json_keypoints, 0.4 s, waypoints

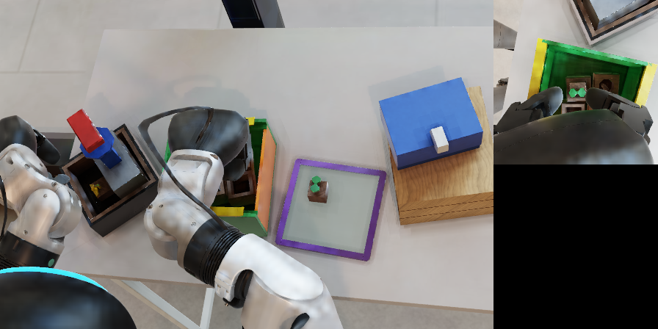R 337 78 79, -11 26 -96, 97 23 -5, 27, tips -20 70 129, -21 102 123, -51 43 53. L 326 261 106, 15 -22 -96, 78 62 -2, 26, tips 20 64 126, 15 91 124, 47 33 51. Camera 1 -199 854, 40 25 -88, 12 -97 -23
{"right": {"points": [351.2, 47.0, 194.2, 314.7, 73.2, 80.5, 360.2, 83.8, 77.9], "thumb": [-20.4, 69.8, 129.0], "index": [-20.8, 101.6, 122.8], "middle": [-50.7, 42.6, 53.3]}, "left": {"points": [308.0, 287.0, 221.7, 343.5, 275.0, 105.4, 307.6, 246.6, 106.4], "thumb": [19.7, 64.0, 126.1], "index": [15.1, 91.2, 123.9], "middle": [47.1, 33.2, 50.7]}}

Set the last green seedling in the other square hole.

{"right": {"points": [352.6, -6.3, 213.4, 317.9, 23.6, 99.3, 370.9, 29.5, 97.2], "thumb": [-20.2, 71.4, 128.6]}, "left": {"points": [307.3, 287.4, 222.3, 345.1, 277.1, 106.0, 305.2, 245.5, 107.0], "thumb": [19.6, 65.0, 125.9], "index": [15.3, 91.6, 124.0]}}
